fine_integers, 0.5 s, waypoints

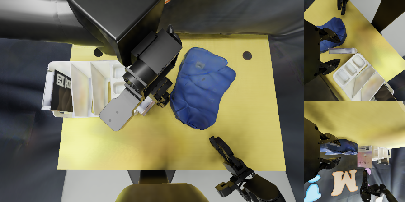R 68 -285 90, 84 54 -9, 8 4 100, 46. L 248 13 273, 0 0 -100, 66 75 0, 68. Camera 159 19 700, 15 -2 -99, -1 -100 2
6846,-28482,9046,9392,16967,15554,4634,24797,1290,27273,-11122,-29364,-30,6750

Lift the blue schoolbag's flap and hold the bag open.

8774,-27146,9636,9346,16983,15559,4524,24904,1277,25177,-11158,-29362,-21,6630
